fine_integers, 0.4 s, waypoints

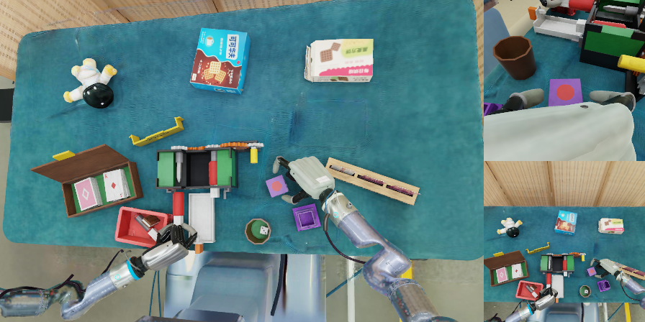R 366 -196 64, -28 78 -56, 94 34 0, 61, tips -8 91 125, -19 147 141, -25 92 89, -46 87 89, -60 89 72. L 255 85 58, 52 1 -85, 1 -100 0, 18, tips 23 95 109, 48 124 131, 43 85 81, 56 87 66, 71 88 55. Camera 342 -253 906, 10 19 -98, 1 -98 -19
36619,-19553,6380,-12885,-18462,-6859,6108,-785,9119,12478,-1910,14720,14061,-2498,9151,8916,-4575,8712,8867,-5964,8880,7158,25500,8498,5850,-30171,-114,-8536,1826,2319,9536,10876,4791,12379,13139,4333,8523,8128,5578,8715,6608,7142,8762,5538

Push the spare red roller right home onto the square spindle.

36614,-19568,6386,-12906,-18483,-6838,6770,-782,9129,12464,-1917,14642,14066,-2496,9153,8909,-4575,8712,8867,-5964,8880,7158,26581,8422,5807,-30089,29,-8497,0,2335,9527,10911,4791,12382,13140,4333,8523,8128,5578,8715,6608,7141,8762,5538
